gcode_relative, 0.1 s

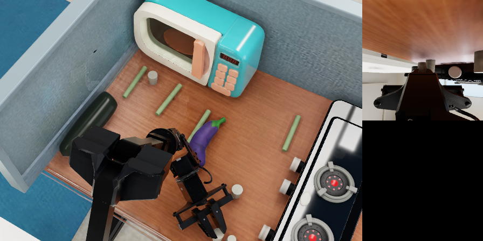R 236 -77 35, -41 -78 -47, 89 -46 -1, 13. Camera -11 -160 857, 42 25 -87, 51 -86 0

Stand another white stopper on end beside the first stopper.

G91 G1 X-0.4 Y0.0 Z-1.0 A0.0 B0.0 C0.0 S9.0
